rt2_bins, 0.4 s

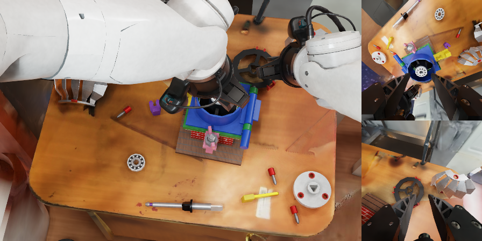R 566 -187 68, 53 12 -84, 21 -98 -1, 31. L 464 -49 178, 17 -19 -97, 68 73 -2, 50. Camera 95 19 924, 39 -1 -92, -2 -100 0

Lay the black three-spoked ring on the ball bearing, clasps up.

0 130 128 123 126 132 124 159 128 128 128 128 128 128 100
